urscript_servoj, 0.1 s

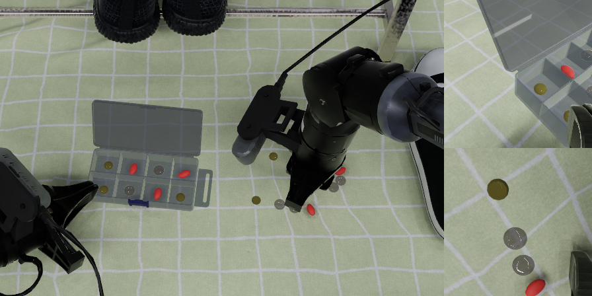R joints 29 112 -65 1 49 -33, 297 -129 13, -2 -2 -100, 89 -46 -1, 12. L joints -6 112 -10 40 -70 5, 269 145 31, 61 -65 -45, -72 -69 1, 0. Camera 12 -1 714, 42 -3 -91, -1 -100 2
servoj([0.5052, 1.9475, -1.1358, 0.0215, 0.8474, -0.5796]) # right
rq_move(224) # right
servoj([-0.1064, 1.9549, -0.1795, 0.6930, -1.2212, 0.0787]) # left
rq_move(255) # left

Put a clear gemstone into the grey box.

servoj([0.5286, 1.8986, -1.1984, 0.0166, 0.9466, -0.4039]) # right
rq_move(255) # right
servoj([-0.1136, 1.9778, -0.1850, 0.6682, -1.2212, 0.0919]) # left
